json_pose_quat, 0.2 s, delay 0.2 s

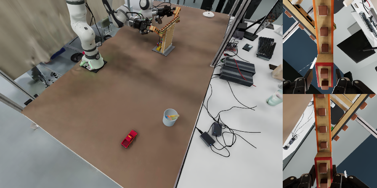R 409 -180 299, 98 -18 6, 7 63 77, 36. L 455 227 299, 96 14 25, 11 63 -77, 50. Camera 850 -1135 850, -29 50 -82, 87 49 -1
{"right": {"position": [0.409, -0.180, 0.299], "rotation": [0.685, 0.347, 0.590, 0.250], "gripper": 0.036}, "left": {"position": [0.455, 0.227, 0.299], "rotation": [0.731, -0.313, 0.528, -0.299], "gripper": 0.050}}

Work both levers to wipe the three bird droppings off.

{"right": {"position": [0.410, -0.180, 0.297], "rotation": [0.686, 0.349, 0.588, 0.249]}, "left": {"position": [0.461, 0.224, 0.297], "rotation": [0.727, -0.314, 0.538, -0.288], "gripper": 0.037}}
